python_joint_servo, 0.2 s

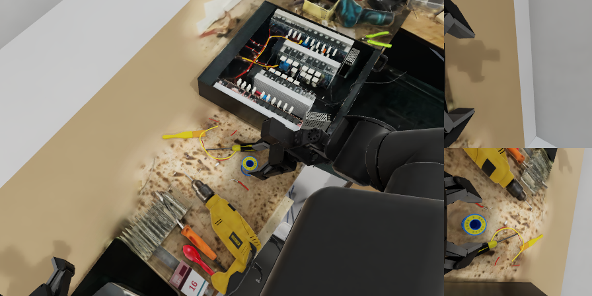R joints 49 -13 -18 -146 1 47 32, 248 -280 75, 63 26 -73, 38 -92 0, 71. L joints -1 13 5 -141 28 82 10, 464 220 199, 81 -13 -57, -14 -99 2, 107. Camera 152 30 819, 23 -36 -91, -84 -55 0
right.servo_j([0.853, -0.222, -0.308, -2.550, 0.009, 0.826, 0.559])
right.gripper.move(0.071)
left.servo_j([-0.017, 0.228, 0.092, -2.465, 0.490, 1.430, 0.168])
left.gripper.move(0.107)

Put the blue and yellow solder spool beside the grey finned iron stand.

right.servo_j([0.857, -0.259, -0.293, -2.513, -0.026, 0.801, 0.519])
right.gripper.move(0.070)
